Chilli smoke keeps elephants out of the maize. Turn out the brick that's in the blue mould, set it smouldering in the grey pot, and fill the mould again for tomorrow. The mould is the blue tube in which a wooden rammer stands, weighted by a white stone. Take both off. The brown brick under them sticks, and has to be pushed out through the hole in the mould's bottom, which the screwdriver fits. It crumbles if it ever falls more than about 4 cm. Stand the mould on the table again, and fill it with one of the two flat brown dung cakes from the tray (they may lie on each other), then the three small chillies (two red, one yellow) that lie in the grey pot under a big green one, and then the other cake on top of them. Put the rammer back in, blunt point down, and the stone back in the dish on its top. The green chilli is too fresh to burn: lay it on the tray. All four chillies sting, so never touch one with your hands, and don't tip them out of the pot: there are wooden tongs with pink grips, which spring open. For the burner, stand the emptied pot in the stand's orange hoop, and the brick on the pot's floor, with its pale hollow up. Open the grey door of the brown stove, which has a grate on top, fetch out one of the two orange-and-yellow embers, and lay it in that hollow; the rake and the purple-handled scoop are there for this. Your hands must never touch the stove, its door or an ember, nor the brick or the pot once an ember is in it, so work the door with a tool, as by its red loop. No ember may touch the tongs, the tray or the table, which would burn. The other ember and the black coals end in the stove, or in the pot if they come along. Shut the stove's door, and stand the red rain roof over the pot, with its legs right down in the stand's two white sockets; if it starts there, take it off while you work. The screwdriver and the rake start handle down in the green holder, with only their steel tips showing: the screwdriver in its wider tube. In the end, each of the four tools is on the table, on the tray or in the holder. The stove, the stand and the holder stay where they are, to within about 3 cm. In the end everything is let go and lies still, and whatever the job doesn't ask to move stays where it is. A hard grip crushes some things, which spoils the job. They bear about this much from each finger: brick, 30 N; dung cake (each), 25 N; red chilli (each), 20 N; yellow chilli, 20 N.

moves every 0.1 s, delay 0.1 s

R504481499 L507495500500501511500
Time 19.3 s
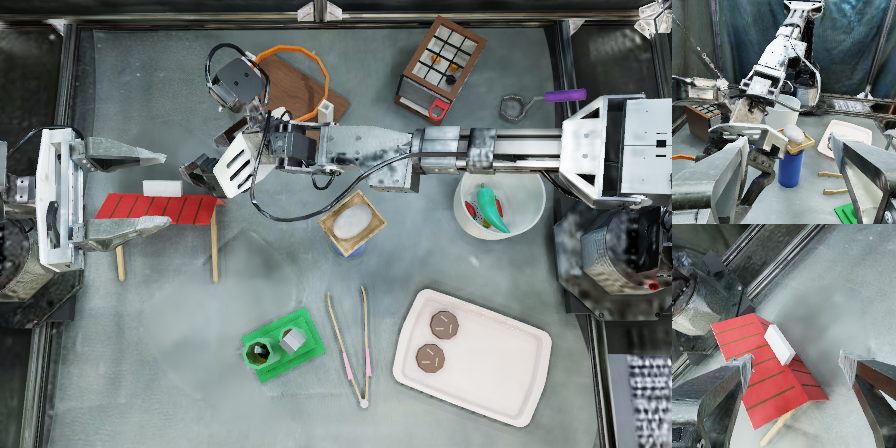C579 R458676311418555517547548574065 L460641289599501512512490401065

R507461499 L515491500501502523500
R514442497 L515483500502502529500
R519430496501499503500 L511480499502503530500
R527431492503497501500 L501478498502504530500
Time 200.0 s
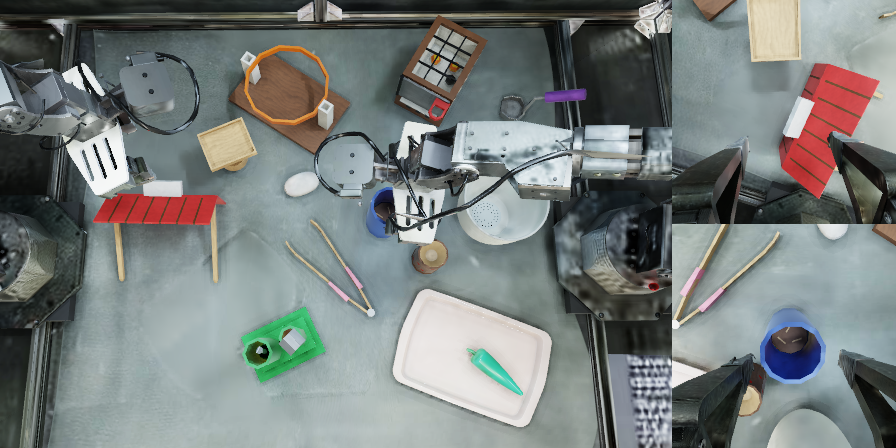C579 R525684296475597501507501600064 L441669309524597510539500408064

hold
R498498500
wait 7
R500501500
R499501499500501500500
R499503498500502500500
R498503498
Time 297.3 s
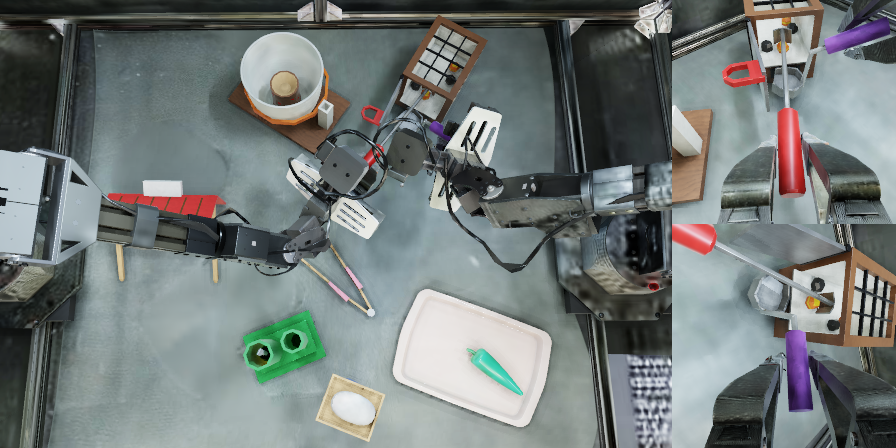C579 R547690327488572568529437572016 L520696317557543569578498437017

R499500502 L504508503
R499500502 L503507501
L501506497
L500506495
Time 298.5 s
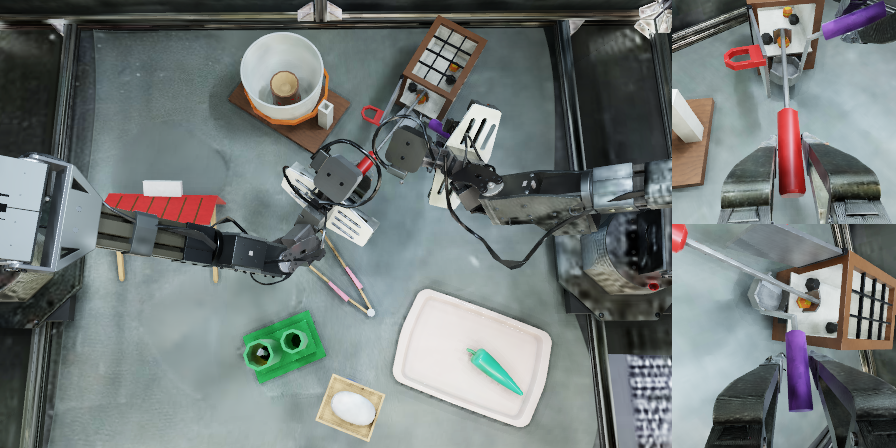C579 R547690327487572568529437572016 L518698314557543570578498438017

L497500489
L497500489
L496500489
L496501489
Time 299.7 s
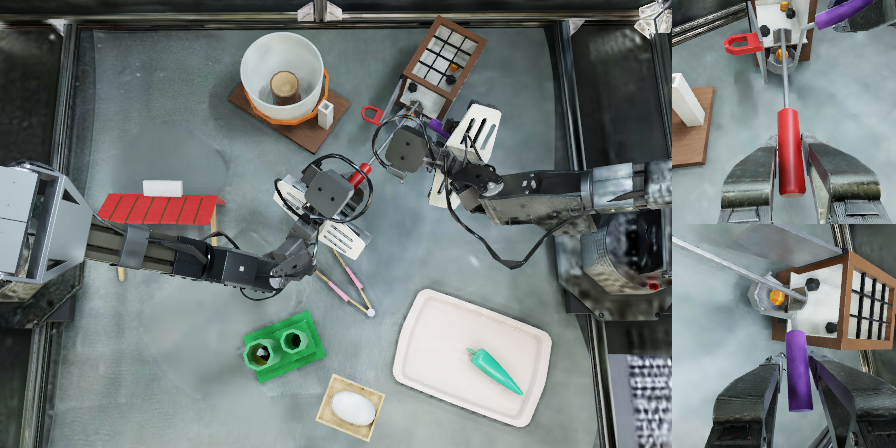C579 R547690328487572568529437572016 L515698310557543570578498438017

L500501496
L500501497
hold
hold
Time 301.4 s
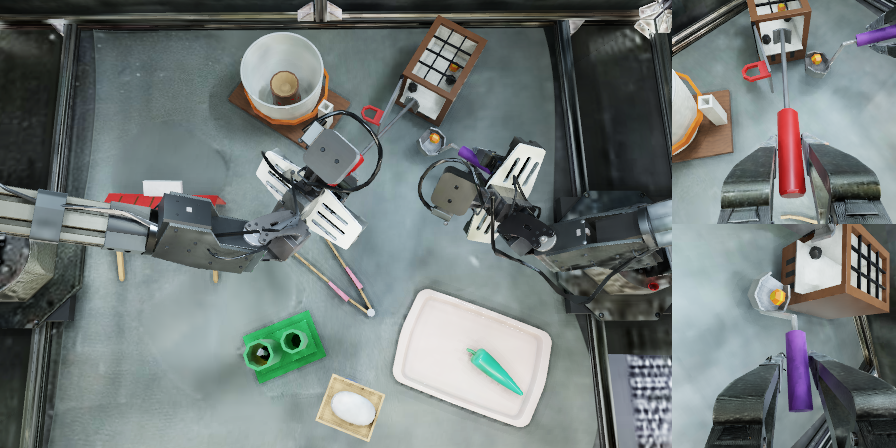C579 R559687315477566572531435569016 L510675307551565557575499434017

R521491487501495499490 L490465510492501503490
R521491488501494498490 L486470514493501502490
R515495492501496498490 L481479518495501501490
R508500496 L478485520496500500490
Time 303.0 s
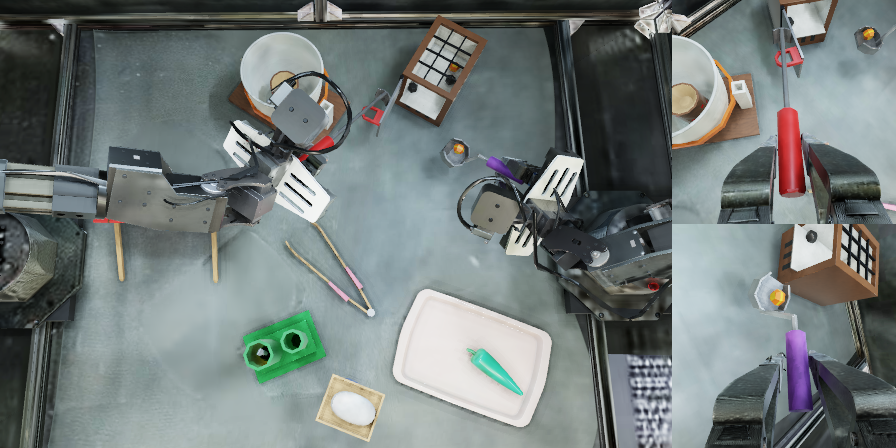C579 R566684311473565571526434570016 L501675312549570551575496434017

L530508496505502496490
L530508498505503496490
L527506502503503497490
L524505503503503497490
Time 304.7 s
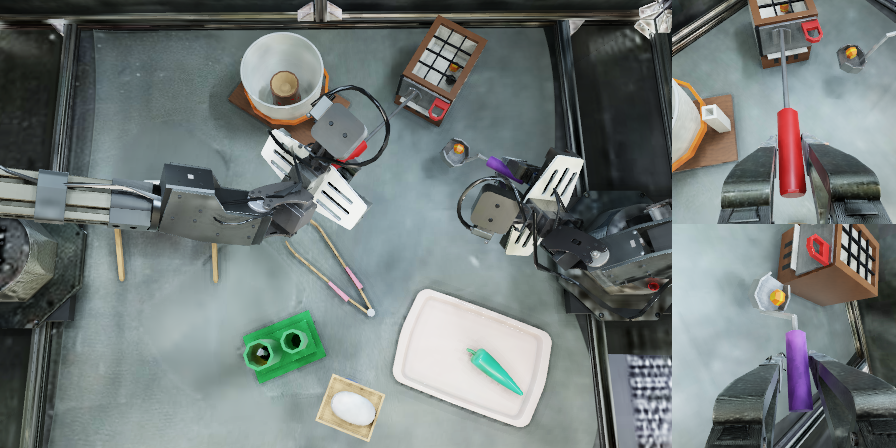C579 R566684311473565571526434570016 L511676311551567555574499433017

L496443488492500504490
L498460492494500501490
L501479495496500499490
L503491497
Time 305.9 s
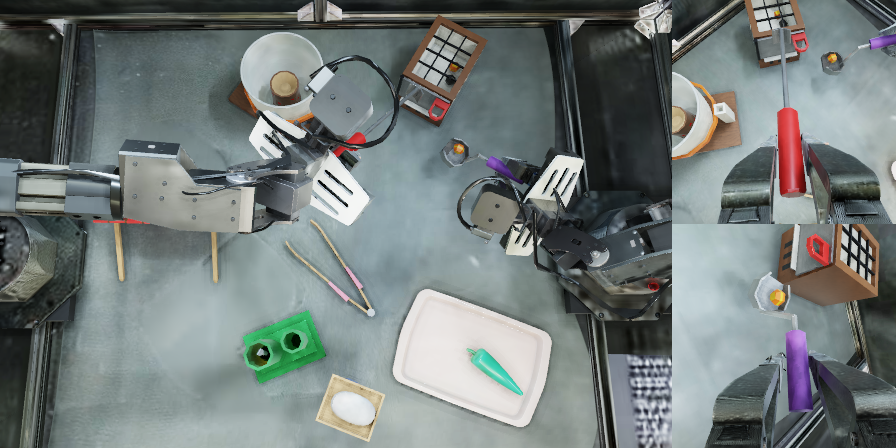C579 R566684311473565571526434570016 L510660307548573549574497432017

hold
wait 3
R498483501499499500490 L492489503503489500490
R497467502500497500490 L484478508506479500490
R495454503499498502490 L477480510509472501490
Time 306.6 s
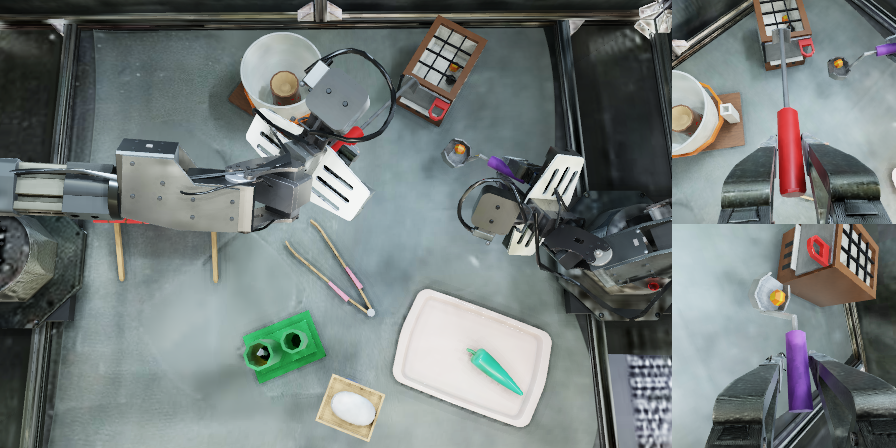C579 R566680311472565570521433571016 L507655310542571556581497442017

R495451504499498503490 L474488509510471502490
R495451505499498503490 L470498512510470503490
R494451505499497503490 L467502514510469503490
R489457509498495503490 L465504516510469503490
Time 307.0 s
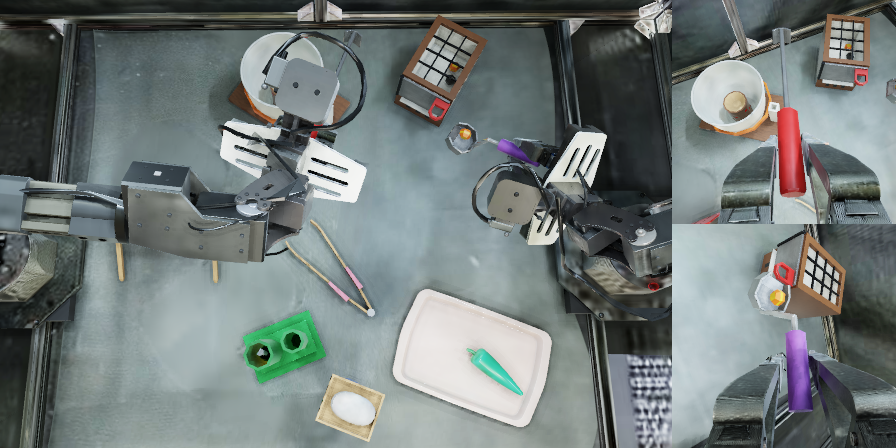C579 R565664312468565569517432572016 L497651314518565574597502476017

R485463514498492503490 L464505516510469504490
R477473522498488503490 L464505515510469504490
R471479527498485503490 L464506515511469503490
R466485531498484504490 L465509516511469503490
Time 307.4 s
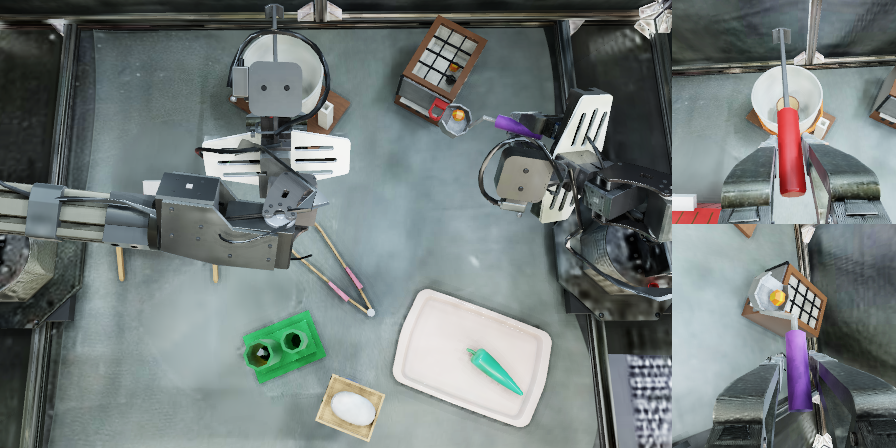C579 R559656318459567562503433574016 L485651318487557581599504513017

R463488533498483505490 L467511516510469504490
R462490533498483505490 L473524513508474504490
R461489534498485506490 L478535511507478503490
R461489534498486506490 L485552506505485503490
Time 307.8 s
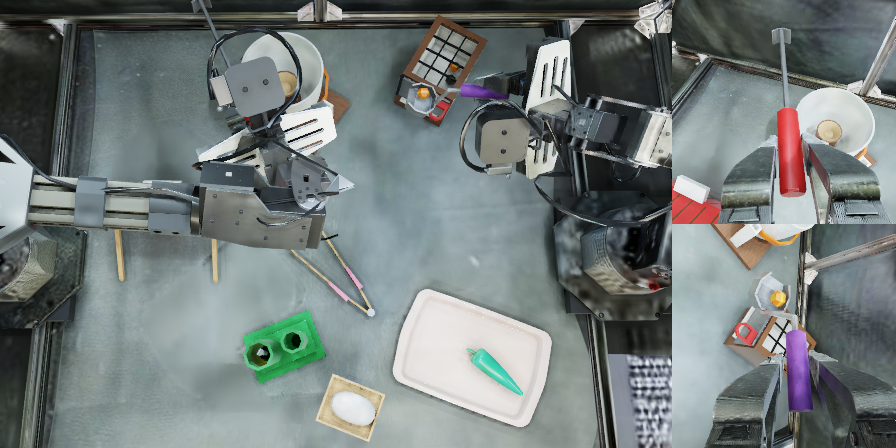C579 R547656329446568550484434573016 L476656322462549578590501544017

R461489535498486506490 L488565504503489505490
R461488536498486507490 L490574502502493505490
R461486537497487507490 L490577501502494505490
R462486537497488507490 L490577502502495505490
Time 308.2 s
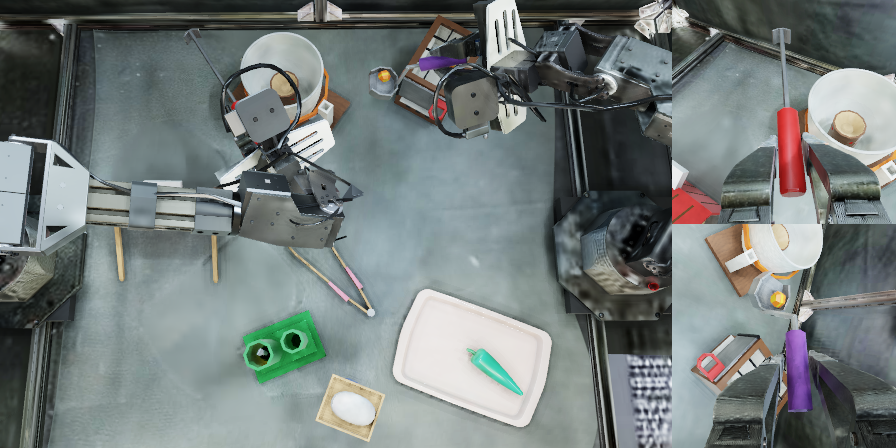C579 R536656338438569538468434568016 L475675323454548575585499552017

R463487537497487507490 L489575502502495505490
R463487537497486506490 L489566502501495504490
R463487537498485506490 L488558502501496505490
R465489536498484506490 L489543502501497504490
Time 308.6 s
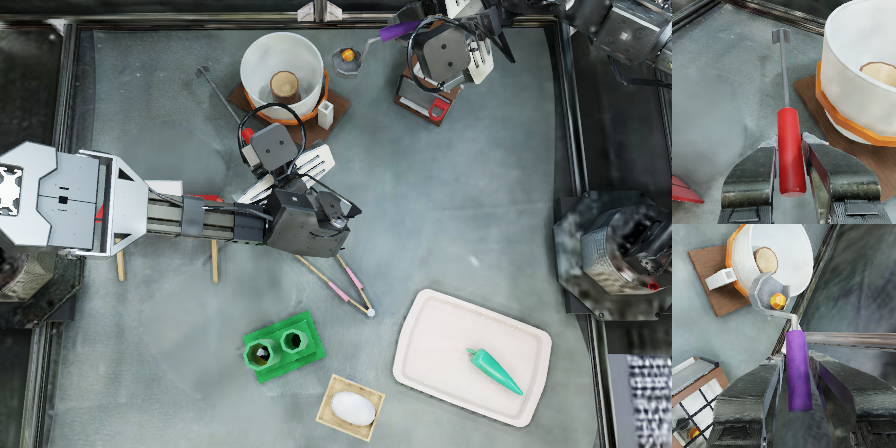C579 R523657350431569522455436562016 L474699323451547574583499556017

R467492534499482505490 L490532502501497504490
R472499530499482505490 L491523501501498503490
R475506527499482505490 L492518501501498503490
R484498518499490505490 L492511501501498503490
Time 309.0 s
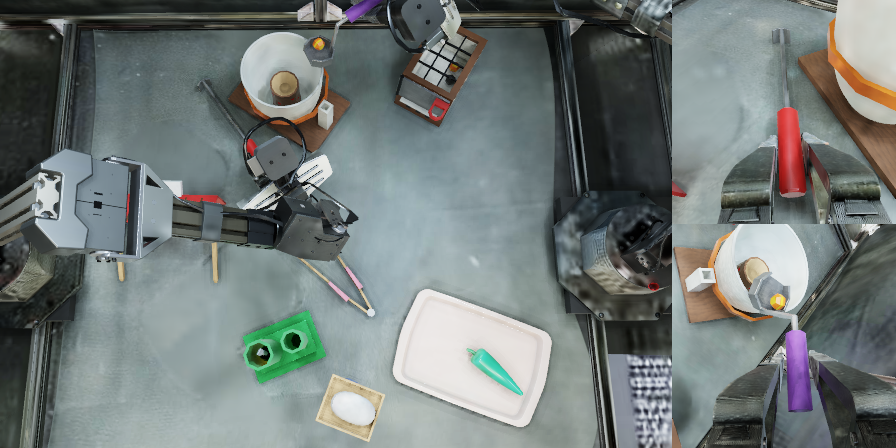C579 R511663360428569500439437548016 L473709323449546573582501557017

R492488511500497505490 L492509501501498503490
R496481507501501505490 L492506501
R497481506502501505490 L492506501
R497481506502501505490 L492505501
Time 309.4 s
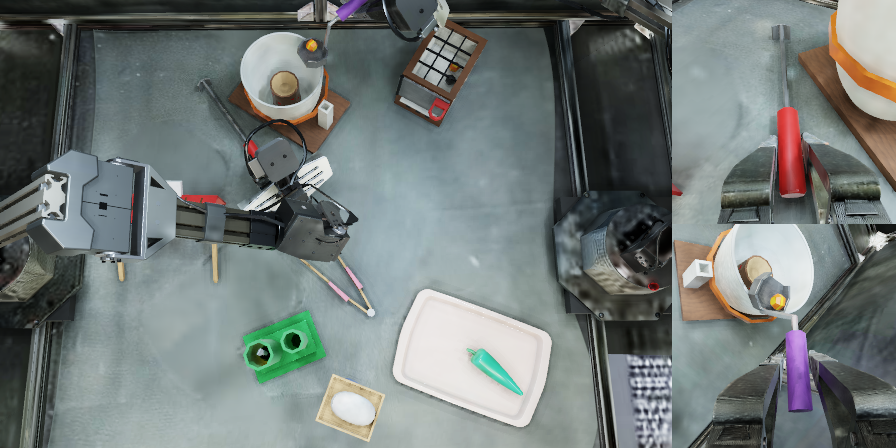C579 R510665362428569496438438547016 L473710323449545573582501557017

R498481506502502505490 L492505501
R499484504501501503490 L493505501
R500487503 L494505500
R500490501 L495504500
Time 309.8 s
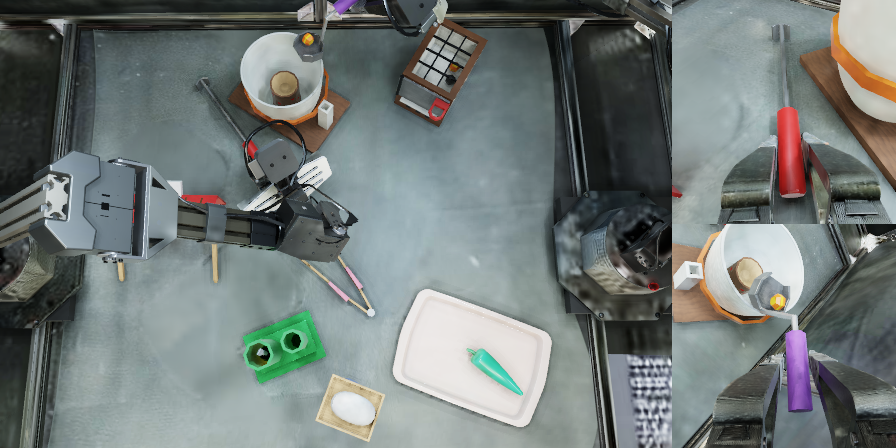C579 R509662363426567497440435547016 L473710324448544573582501557017

R500493501 L496504500
R500496500 L496504500
R500498500 L497503500
L497503500
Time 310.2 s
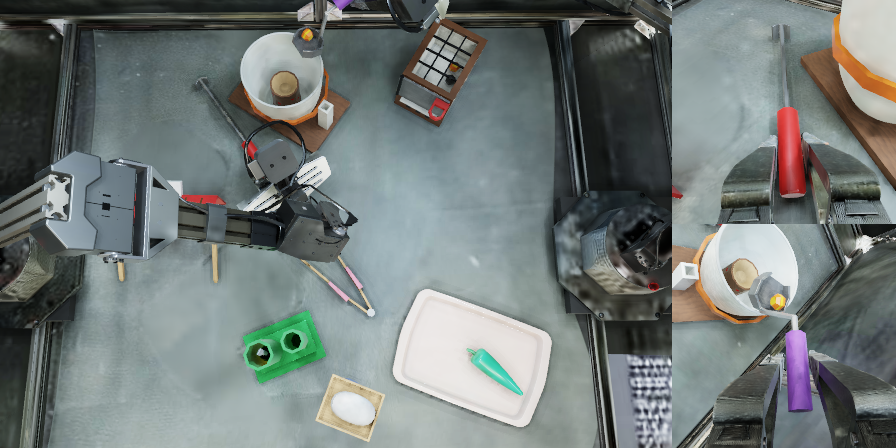C579 R509661363426567498440435547016 L473710324448544574582501557017

L497504500
L497504500
L497504500
L497503500
L497504500
L497504500
R494503496501499500490 L497503500499500500523
R488506492503498500490 L497503500499500500523
R485510490503496499490 L498504500499500500518
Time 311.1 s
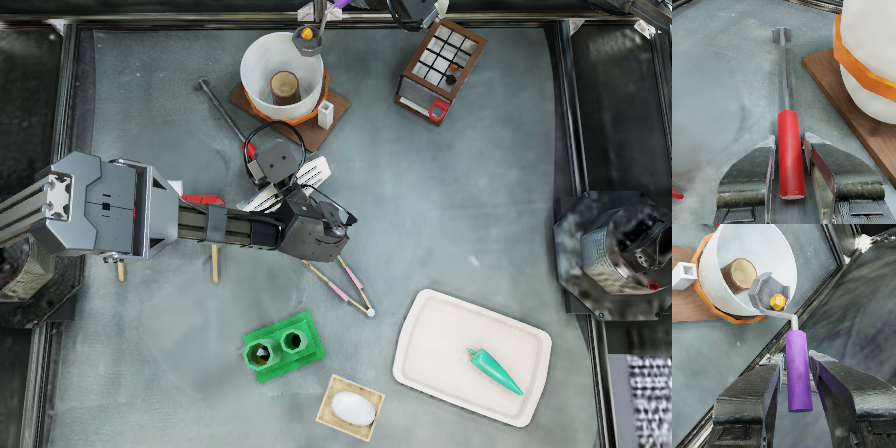C579 R508660363425566499441434546016 L472710324447543573582501558036

R484515488503495498490 L500504500
R488522491502495496490 L500491500
R491525495503495495490 L499479500498499500500
R492524496505494493490 L497471499494496497500
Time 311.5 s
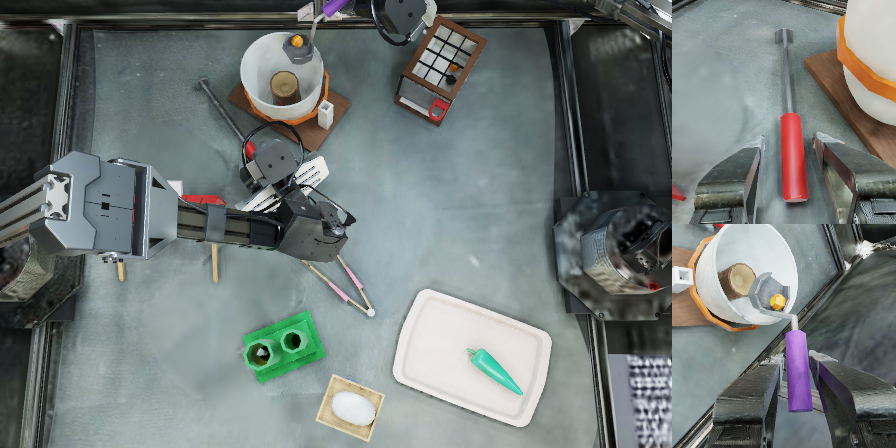C579 R505663361426568499438433541016 L471710324447543573581502558039

R492523496507494492490 L496465498493493494500
R491520494508493491490 L493466498489488490500
R490519494510493490490 L490471497485485488500
R489514492511494489490 L488474496482482486500
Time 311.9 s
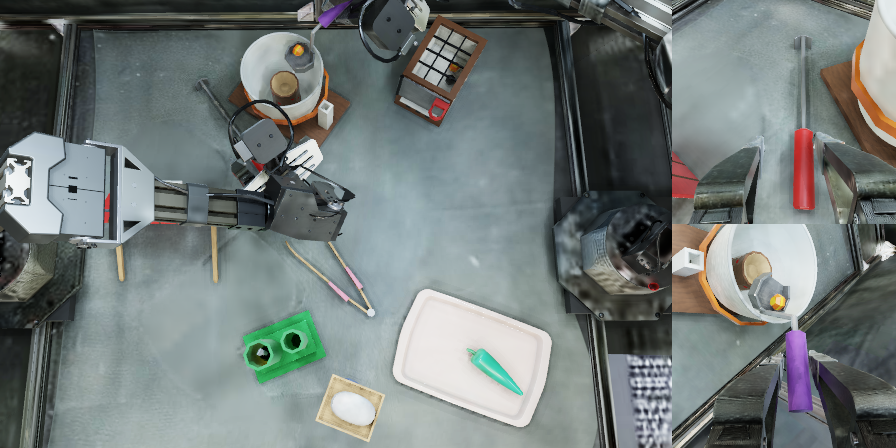C579 R503668361433575502429436530016 L468702322441557557572505569039

R489510492512495488490 L487475496481481485500
R488506490513494488490 L486477495481480484500
R488505490513494487490 L487480494481480484500
R487503491513494487490 L487482494481481485500
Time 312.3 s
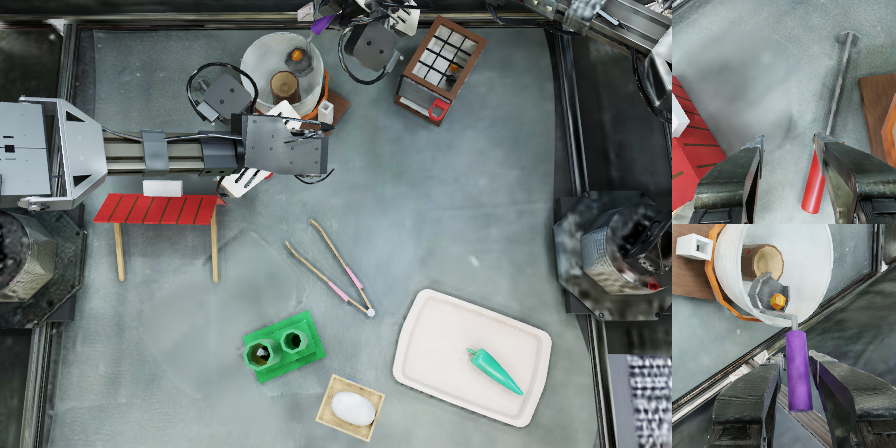C579 R500668358443582511420442517016 L462696321442577526554512584039

R487503489513494487490 L488484494480481485500
R488502489513494487490 L487485494480481485500
R487502489513494487490 L487485494481481484500
R487503489513494486490 L487486494481480484500
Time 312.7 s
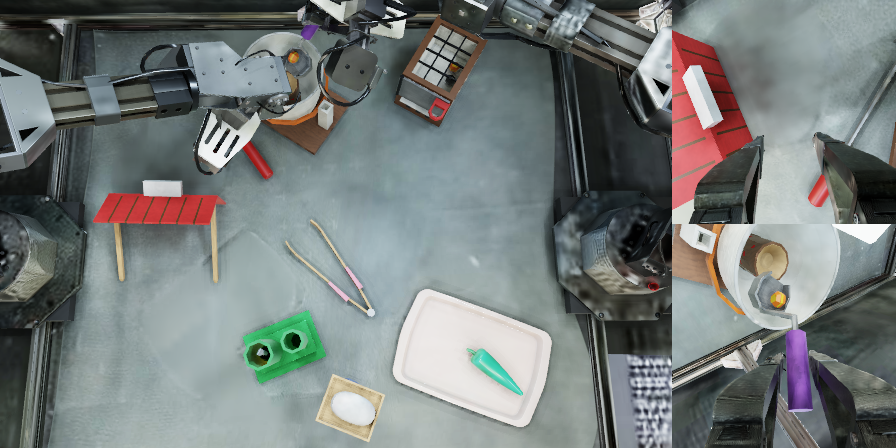C579 R496666355454586522412452505016 L457693319454588491535527590039

R488504489513494486490 L488487493481480485500
R487504488513494486490 L488489494481480485500
R487504488513495487490 L488490493481480485500
R487505488513494487490 L489491494481480485500
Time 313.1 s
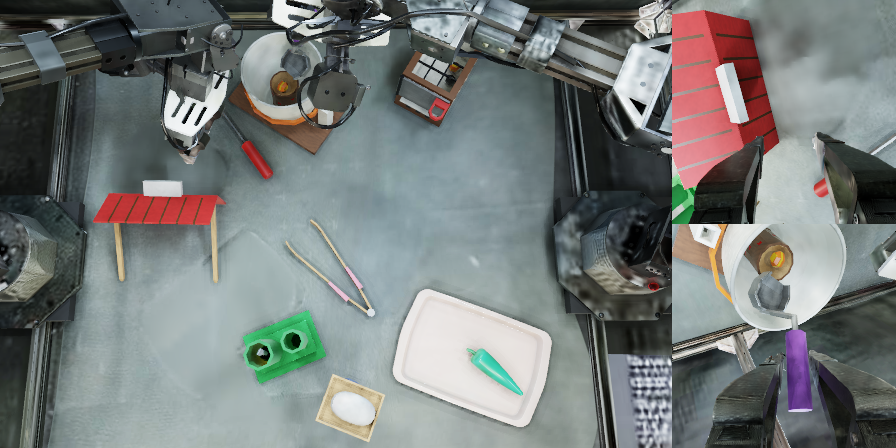C579 R493665352465588533407465495016 L452691317476589460517544588039

R487506488514494486490 L489492494482480485500
R491507492510496490490 L489493494481480485500
R495506495505497495490 L488494494481480485500
R498506499502498497490 L488496494481480486500
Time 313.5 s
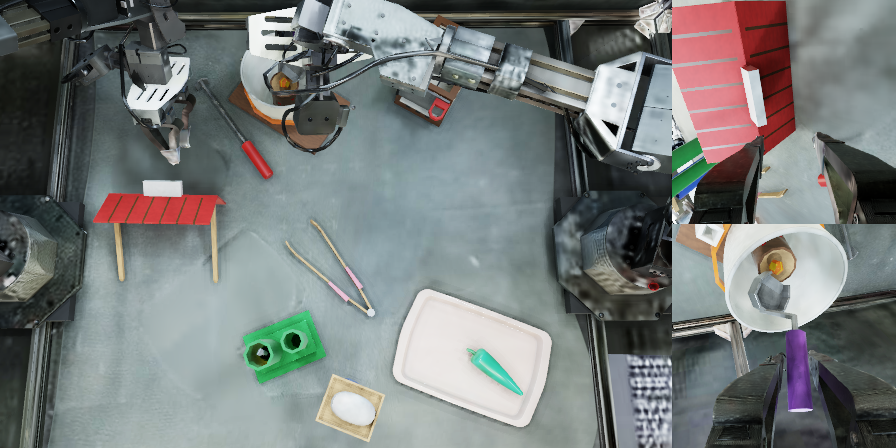C579 R490665348472587541404475488016 L447690316504578437506563578039

R499505501501499498490 L488498495481480486500
R502502506496501501490 L489499495481479486500
R505498510490503504490 L488502495480479486500
R509494515486505507490 L488504494479479487500
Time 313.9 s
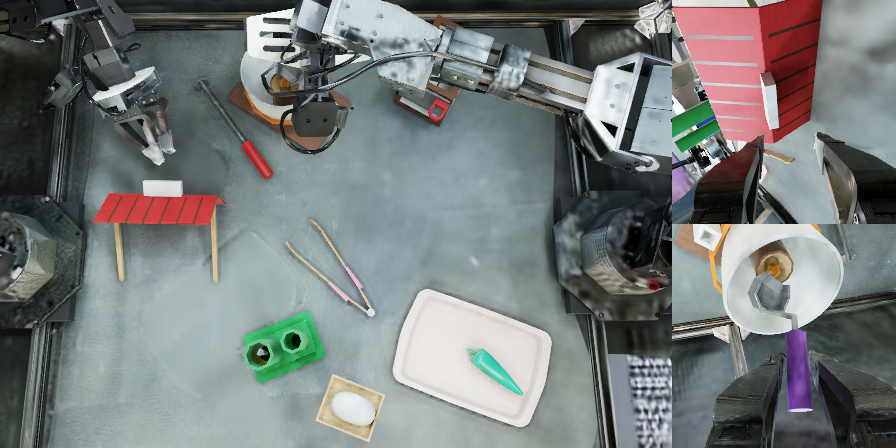C579 R489665348471588538404473489016 L442690315530561427501576565039

R512491518485507509490 L488504494478480487500
R512488515485507510490 L493501495486487492500
R511485511485506512490 L498499496493494497500
R512482510485506513490 L501498495497500499500
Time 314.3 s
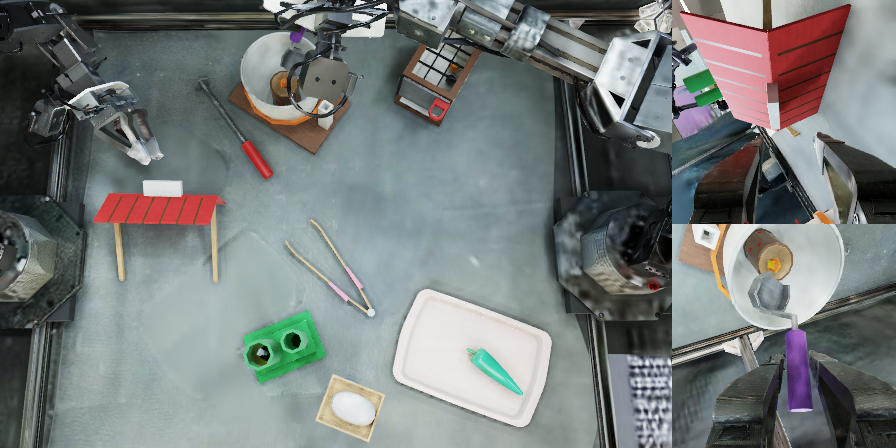C579 R494663355464591522408462506016 L438692314554541426500587549039

R513482509486507513490 L502498496
R517486510487507512490 L502499495
R521489510488506512490 L501499496
R524491511490506512490 L501499497
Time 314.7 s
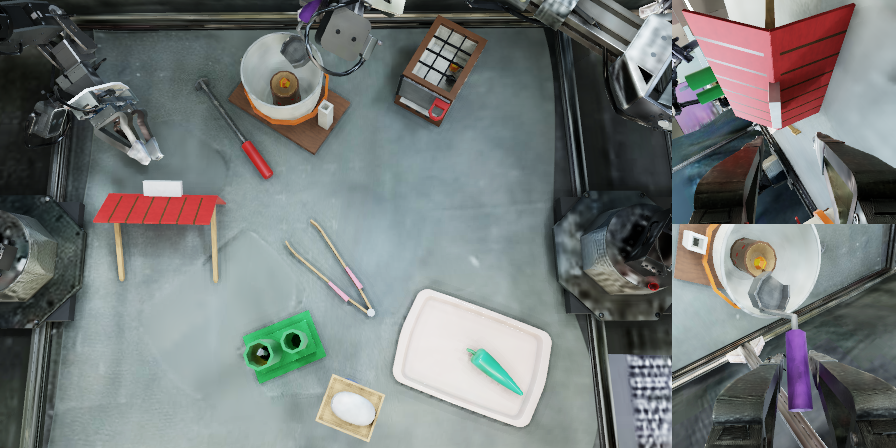C579 R498658358454588512414452519016 L438692314554540426500588548039

R526491510491506512490 L501499498
R518494506494504508490
R508498501497502504490
R501501496
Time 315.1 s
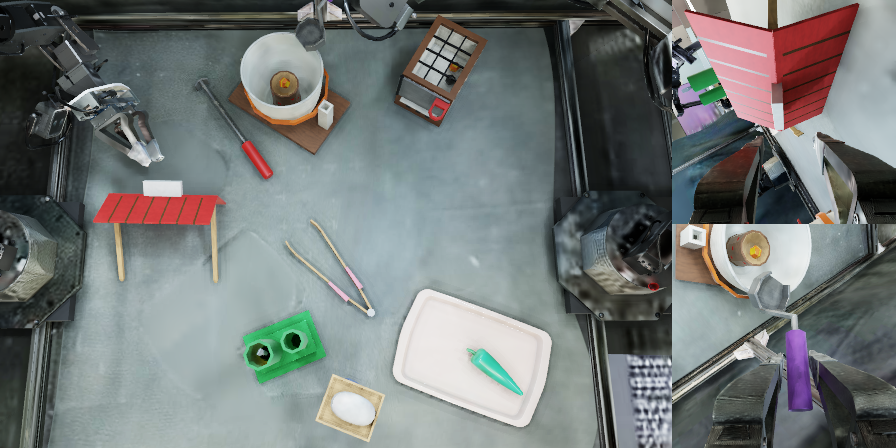C579 R506655364444583508422445530016 L439691313553540425501588547039

R499501494
R499501494
R499501494
R499500496
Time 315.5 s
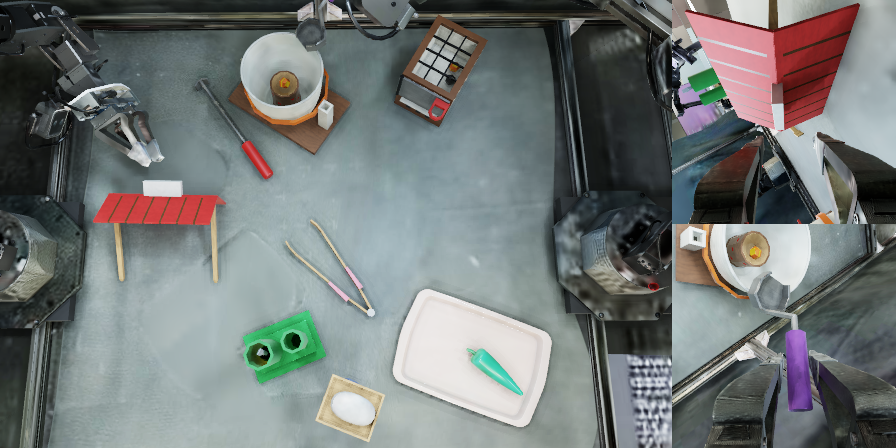C579 R506656363444582507422445530016 L439691313553540425501588547039

R499500497
R499500498
hold
hold
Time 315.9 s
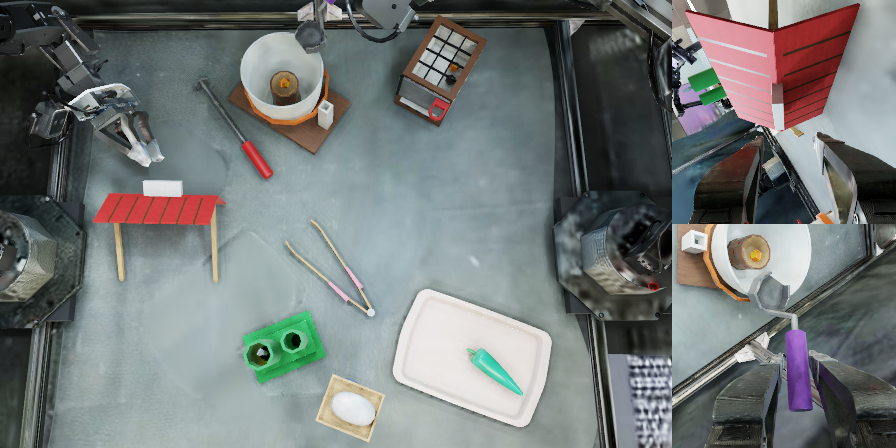C579 R505656362444582507422444529016 L439691313553540425501588547039

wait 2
R511490488 L501500495
R522479477499501501490 L502500491
R533477466 L503500489
R539484460498502502490 L504500489
R543494457497503502490 L505500490
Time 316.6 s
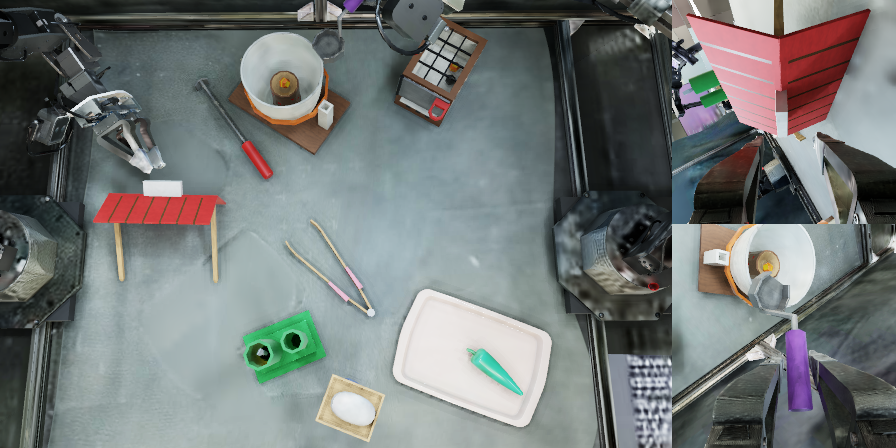C579 R516648352442581507423443530016 L439692310553539424500589546039

R545499455498503502490 L506501490
R546503455498503501490 L506502490
R546505456498502501490 L506503490
R545509456497503501490 L507504490
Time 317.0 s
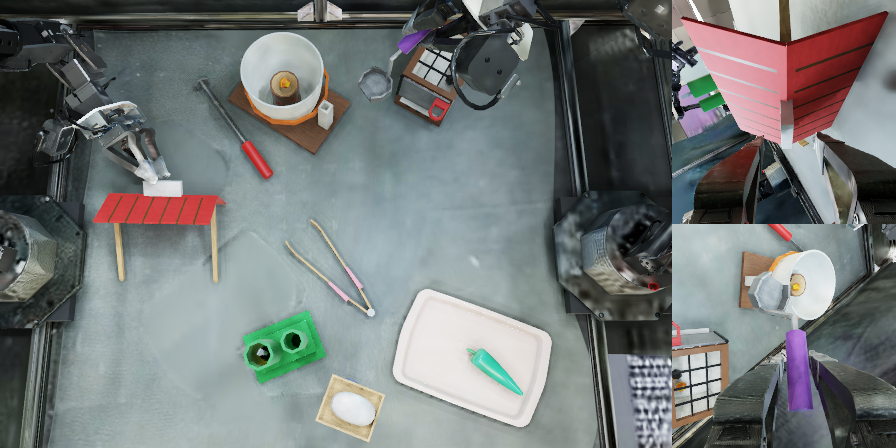C579 R532646335440580507426441532016 L442693306553539424501589546039

R545511457497503501490 L507504490
R540521463497503500490 L505502494
R535529468496503499490 L502500497
R524544479496503499490
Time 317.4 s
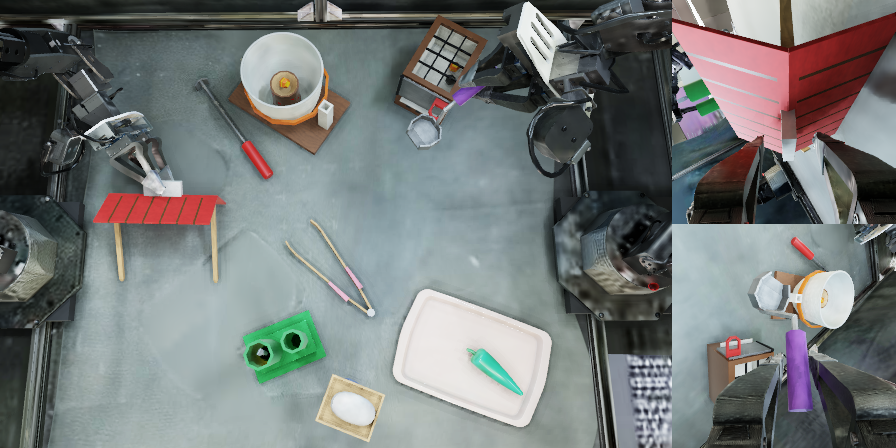C579 R546648321438578508428439533016 L443694304553539424501589546039

R517555487496503499490
R509566494497502498490 L500499500501501500460
R506571498497502498490 L500499501501501499460
R504570500497503498490 L500499501501500499475
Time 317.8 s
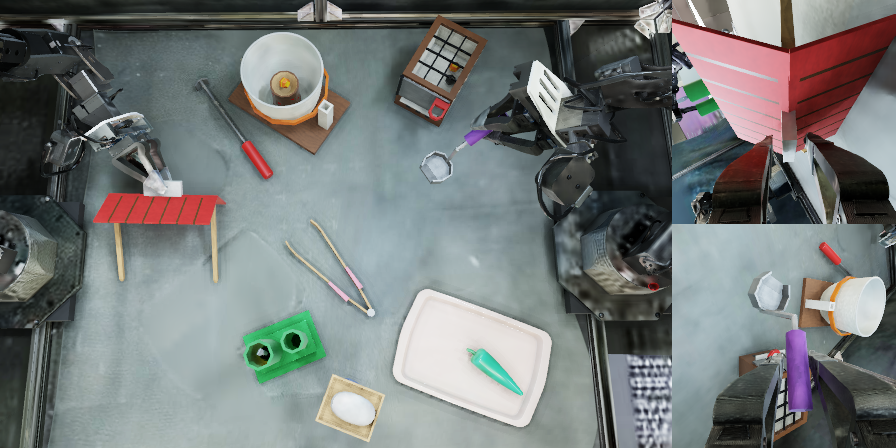C579 R552667315436577508429438533016 L443694303552539424501589546010

R504568500496503498490 L500500501501500500491
R504557500496503497490 L500500501501500500491
R504549500495503497490 L500500501500500500491
R503537500495503497490
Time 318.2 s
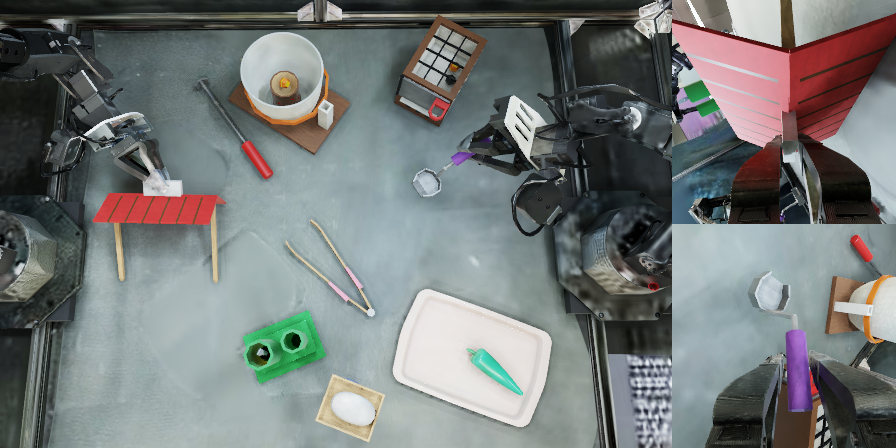C579 R552685315436576508429437533016 L443694303553539425501588547010

R503531500496503497490
R504524500496502497490
R503521499496502497490
R503517498496501497490
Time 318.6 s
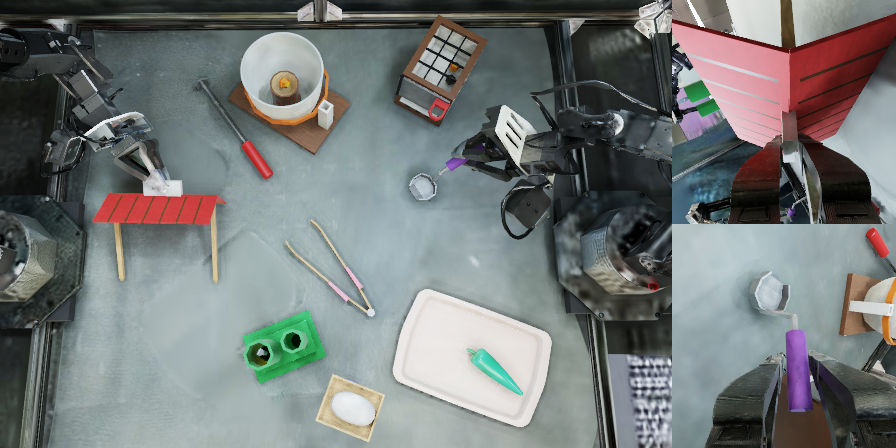C579 R552691316436577509430438535016 L443694303553539425501588547010

R503514499497501497490
R503512498496501497490
R504511498496500497490
R504510497497500497490
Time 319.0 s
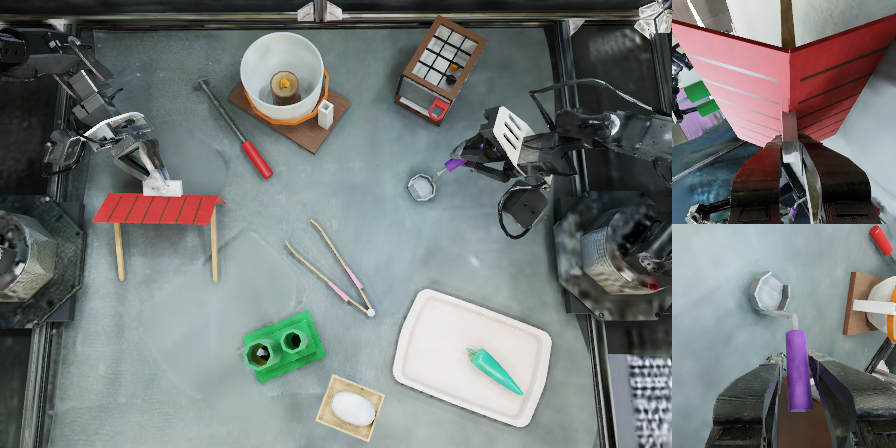C579 R552692316436577509430438535016 L443694303552539424501588547009

R503510498497501497490
R503509499497501498490
R502505499
R502503500
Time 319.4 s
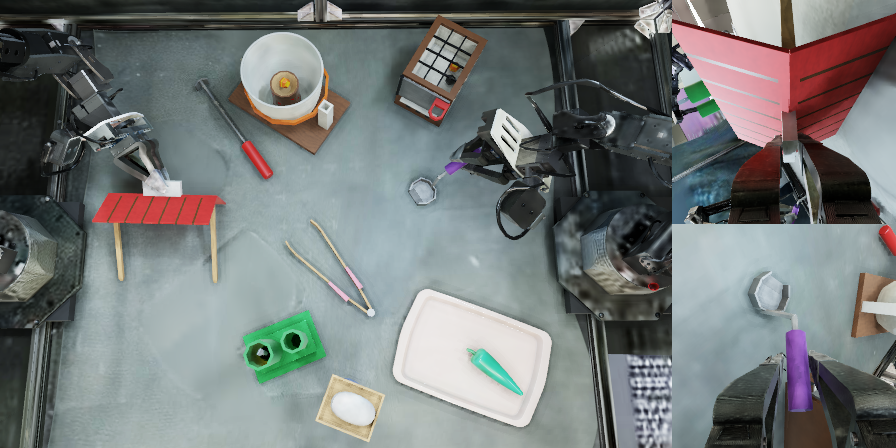C579 R552694315438578507429440537016 L443694303552539424501588547009

hold
hold
hold
R501501500500500500523 L500491500
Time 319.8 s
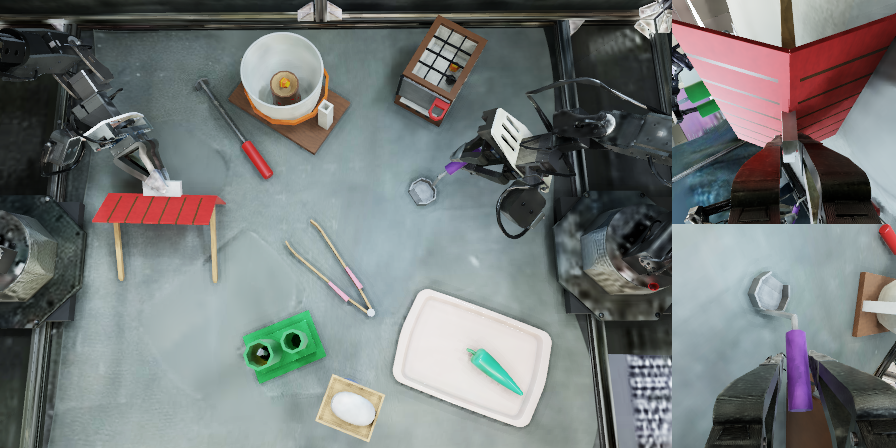C579 R552694315438578507429440537016 L443694303552539424501588547009

R501501500500500499523 L500482500
R503492494500500500518 L501470501
R505482489 L501463501
R503471489499502504500 L501454502503501499491
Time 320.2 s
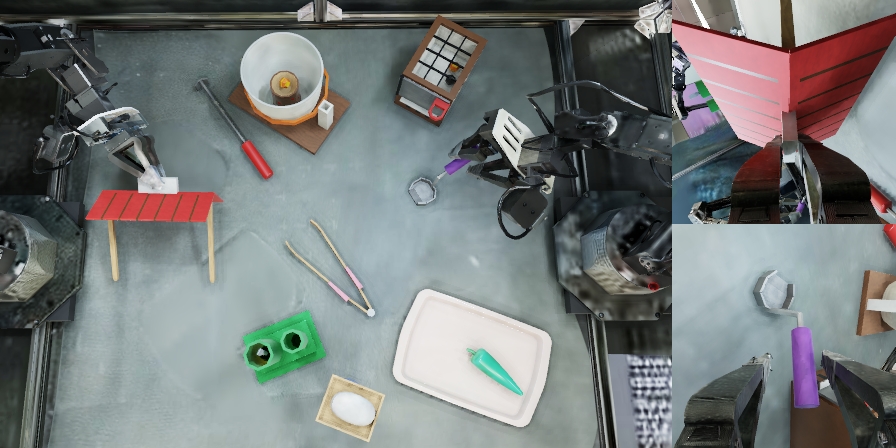C579 R554692314439579507429441539038 L443686303553538424501589546009

R501465491498503506500 L502448503504501499491
R495456500494506511500 L502443502504502498491
R489447509492510514500 L503440502504502498491
R485442517490514518500 L504438502504502498491
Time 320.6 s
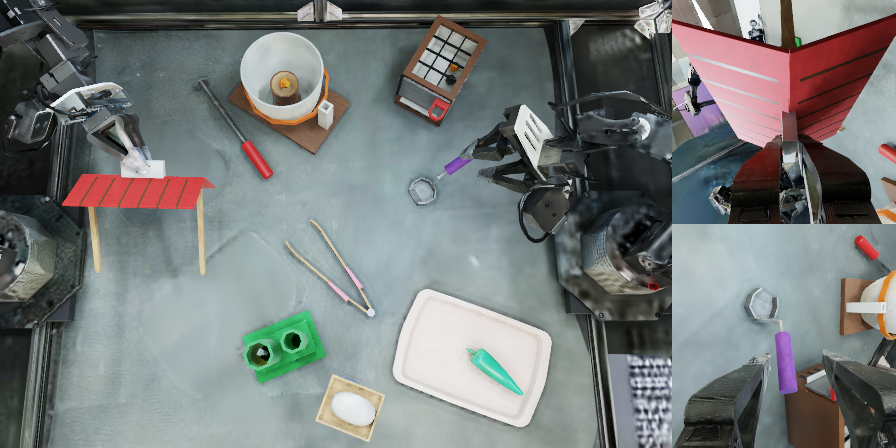C579 R555682312433574506436439547038 L443669304552540425501588548009

R483441519489516520500 L504437503505502498491
R482445521488517522500 L504437503505502497491
R482448522488517523500 L505438504505502497491
R482454522488517523500 L511446508508504496491
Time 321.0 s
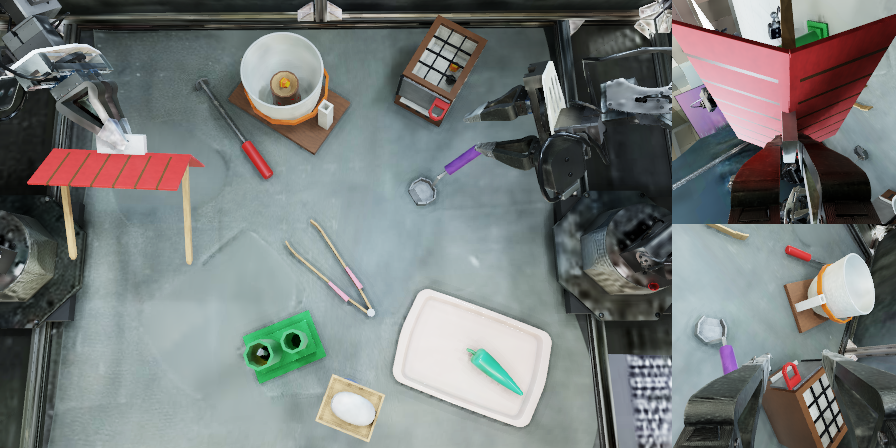C579 R549664318418557510464436569038 L444645305551543425503586551009

R482459522488517522500 L516453513511505495491
R483465522487518522500 L525467522517508493491
R483470522487518523500 L533478530521510492491
R488480514491511515500 L540489536523511491491
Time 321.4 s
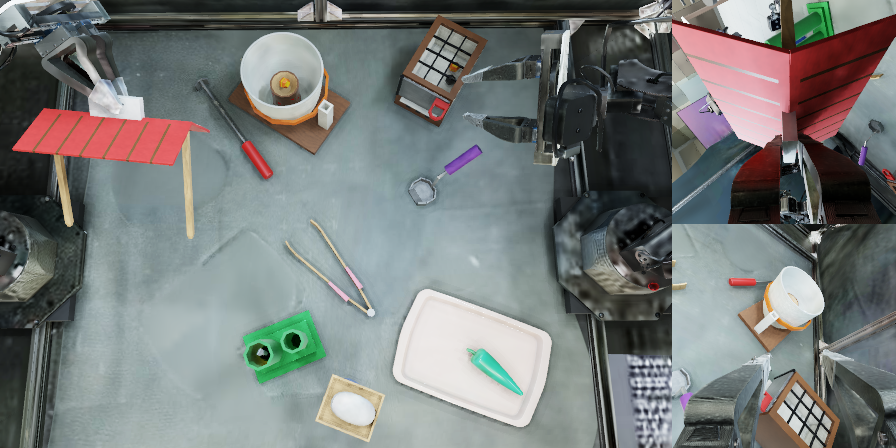C579 R544652326410537522497443582038 L451633312547553429513575565009

R493490505495504507500 L544494539524511490491
R496496500498501503500 L545497540524510491491
R496495499 L546498541524510491491
R497496499 L546499541524511491491
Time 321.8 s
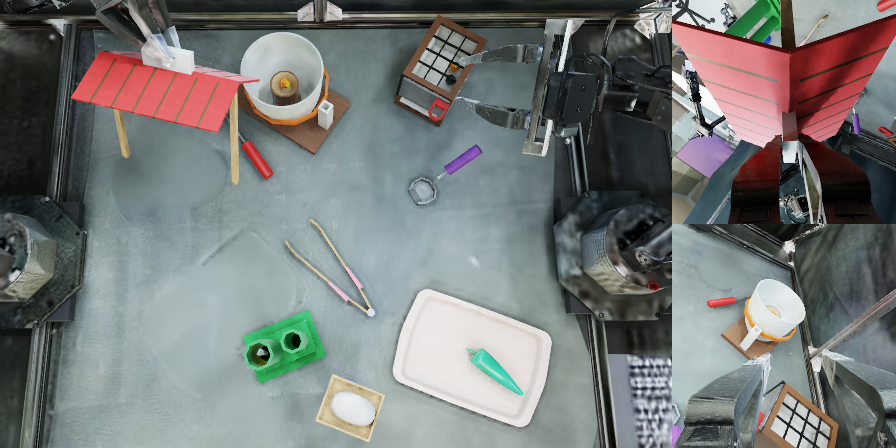C579 R543651327409533525504447585038 L464632324544566438527556579009

R497497498 L546499541525511490491
R498497499 L544501539526511490491
R498497499 L543503538527512489491
R499498500 L539512534527512489491
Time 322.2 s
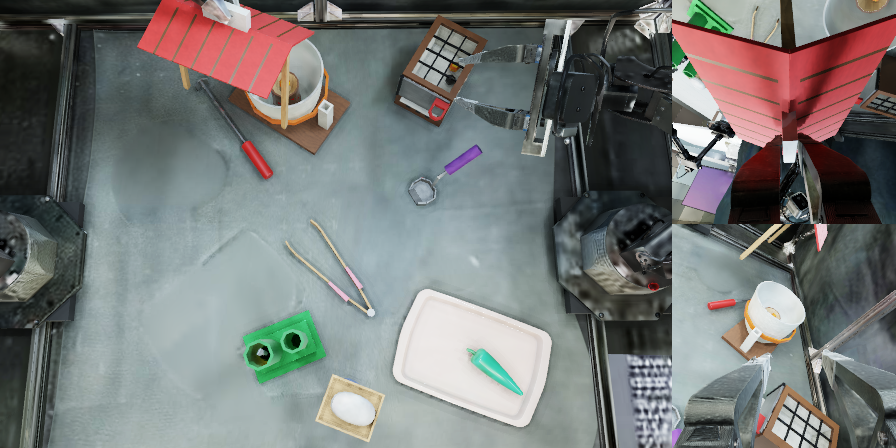C579 R543651327409532524504447585038 L479634338543577453543529586009

L535519531527512489491
R500498501 L523512520519507492491
L512502510510502496491
L505495503505501497491
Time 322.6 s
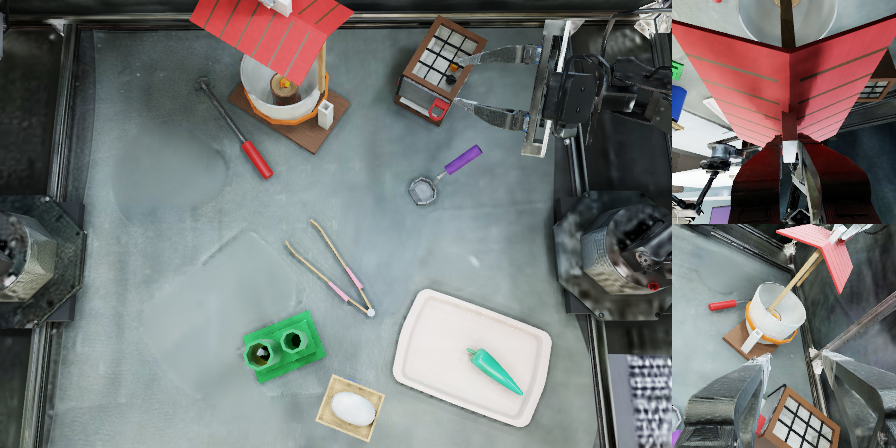C579 R542651327408532524504447585038 L488641347544584468554504584009

L503493501503501497491
L504492501503501497491
L503493501503501498491
L503493500
